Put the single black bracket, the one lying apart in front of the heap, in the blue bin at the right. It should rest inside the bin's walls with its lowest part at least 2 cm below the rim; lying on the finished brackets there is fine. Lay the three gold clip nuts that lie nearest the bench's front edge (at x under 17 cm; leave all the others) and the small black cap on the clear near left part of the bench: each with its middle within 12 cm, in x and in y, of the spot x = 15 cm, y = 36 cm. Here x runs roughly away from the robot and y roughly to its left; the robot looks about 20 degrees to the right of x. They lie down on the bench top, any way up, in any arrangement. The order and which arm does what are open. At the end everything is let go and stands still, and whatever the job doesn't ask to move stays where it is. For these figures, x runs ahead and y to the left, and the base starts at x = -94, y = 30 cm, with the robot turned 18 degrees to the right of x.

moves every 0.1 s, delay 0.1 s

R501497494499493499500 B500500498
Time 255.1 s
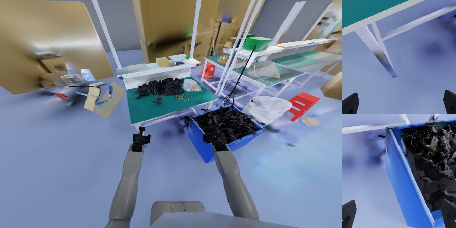C547 R582685361506560580599487503089e579656209 L439688359489562578599516501089e451656208 E500547

R504495487498486498500
R512493483497484495493 L500498501
R518496481497485494493 L501498500
R513495481497484496493
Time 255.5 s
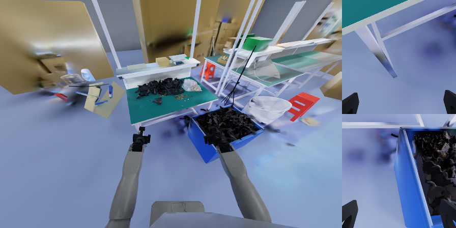C547 R582683357492562578596484523084e592654207 L439688359489562578599516501089e451656208 E500547

R508494482497483496500
R509494482497483496494
R510494483497483496500
R510493483497484496494
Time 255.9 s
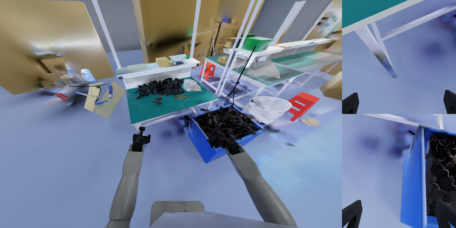C547 R583681350476566571586481547076e612648204 L439688359489562578599516501089e451656208 E500547

R509493484497484496500
R508493484498483496494
R509493483498483496500
R510493483497484496495
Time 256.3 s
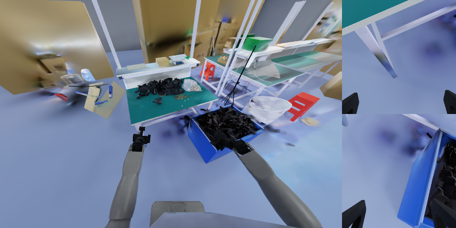C547 R585679343463570561571479567068e629639204 L439688359489562578599516501089e451656208 E500547

R509493484497484496500
R506495491499490497500
R505495492499492498500
R502495491498490499500
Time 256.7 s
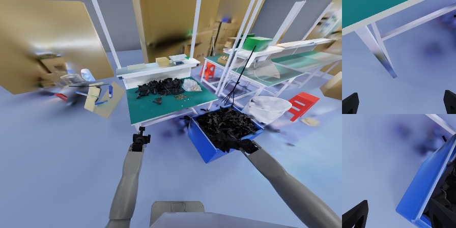C547 R588677338456574550555478581064e640630205 L439688359489562578599516501089e451656208 E500547

R502495490498490498500
R506494498500495498500
R504494499500496499492
R502495496499494500492
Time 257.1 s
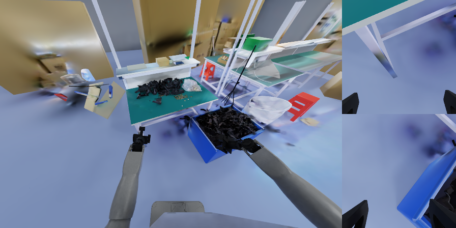C547 R589677334452577543545479587062e645626207 L439688359489562578599516501089e451656208 E500547

R503495495499493499500
R504495495499493499500
R504495496500495499500
R503497499
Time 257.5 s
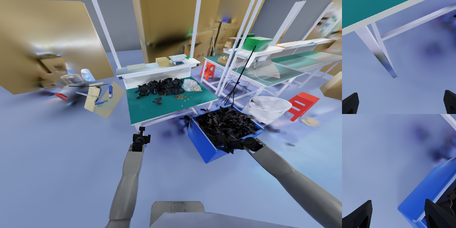C547 R589675332449578537536480591055e648623208 L439688359489562578599516501089e451656208 E500547

hold
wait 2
B505500503
B510500506
B515499509
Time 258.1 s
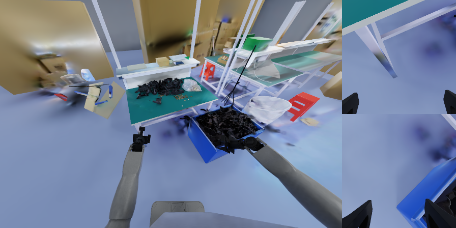C547 R589675332449578536534479592055e649622209 L439688359489562578599516501089e451656209 E500547

B518499509
B520499510
B520499510
B520498510
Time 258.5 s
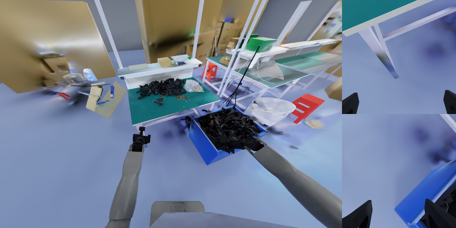C547 R588674333449578537535479592055e648620210 L438687361489562578599516501089e449655210 E500547

B520498510
B519498510
B519498510
B519498510
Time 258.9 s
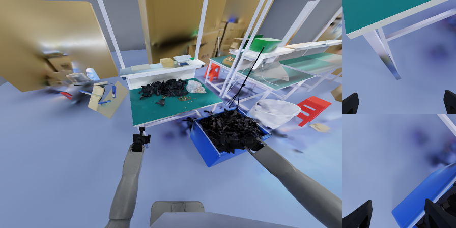C547 R590673334449578536534479592055e649619211 L439685361489562578599516501089e451654210 E500547

B520498510
B520498510
B520498511
B520498511
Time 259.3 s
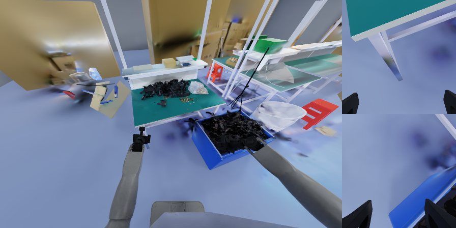C547 R588675337449578536533479592055e649621214 L436687363488562577599516502089e450656212 E500547

B519498510
B519498510
B519498510
B519498510
